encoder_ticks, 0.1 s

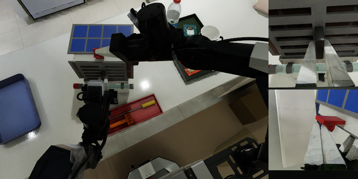R joints 32 121 -98 1 16 65, 469 18 313, 57 71 -41, -5 -47 -88, 0. L joints -38 128 -48 -73 13 0, 444 41 198, 89 -42 -17, -43 -90 0, 12. Camera 174 48 717, 34 -16 -93, -42 -91 0
2417,3430,931,2065,2228,2788,0,1612,3499,1506,1219,2192,2053,12

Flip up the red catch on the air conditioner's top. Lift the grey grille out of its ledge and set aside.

2412,3345,1079,2008,2224,2768,0,1613,3504,1504,1223,2191,2051,0
